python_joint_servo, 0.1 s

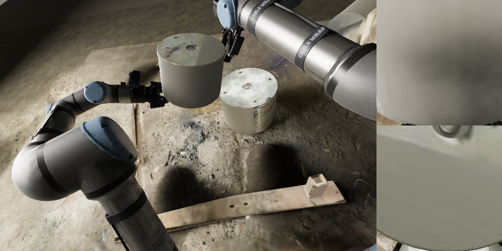R joints -74 -115 -63 -82 118 -68, 691 -122 361, 3 49 -87, 100 -8 -1, 88. L joints -75 -127 -71 -112 27 133, 700 107 242, -6 -94 -34, -100 6 0, 56. Camera -2 0 848, 65 9 -76, -15 -96 -24
right.servo_j([-1.297, -2.012, -1.096, -1.428, 2.053, -1.185])
right.gripper.move(0.088)
left.servo_j([-1.305, -2.216, -1.242, -1.962, 0.472, 2.326])
left.gripper.move(0.056)

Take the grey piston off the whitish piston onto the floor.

right.servo_j([-1.280, -2.017, -1.088, -1.416, 2.056, -1.169])
left.servo_j([-1.294, -2.222, -1.229, -1.987, 0.480, 2.347])
